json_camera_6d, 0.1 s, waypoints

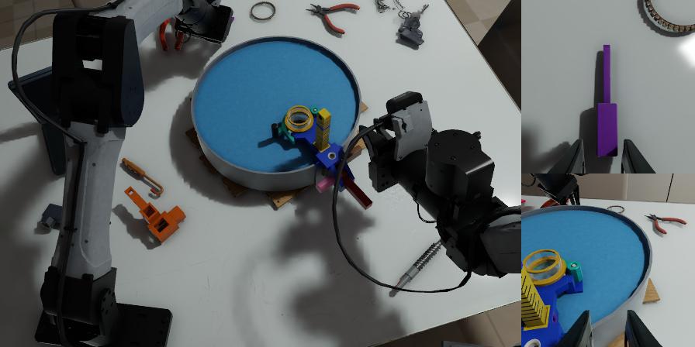R 170 -67 714, -41 -61 68, 89 -43 16, 23. L -89 -291 967, 23 1 97, 93 30 -23, 25. Camera 737, -7 -47 -88
{"right": {"position": [0.170, -0.067, 0.714], "rotation": [-0.193, -0.673, -0.714, 0.891, -0.426, 0.160], "gripper": 0.023}, "left": {"position": [-0.089, -0.291, 0.967], "rotation": [0.290, -0.955, -0.060, 0.928, 0.296, -0.227], "gripper": 0.025}}

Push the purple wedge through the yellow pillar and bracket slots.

{"right": {"position": [0.170, -0.067, 0.714], "rotation": [-0.193, -0.677, -0.710, 0.894, -0.420, 0.157], "gripper": 0.022}, "left": {"position": [-0.083, -0.293, 0.971], "rotation": [0.274, -0.959, -0.078, 0.930, 0.284, -0.233], "gripper": 0.025}}
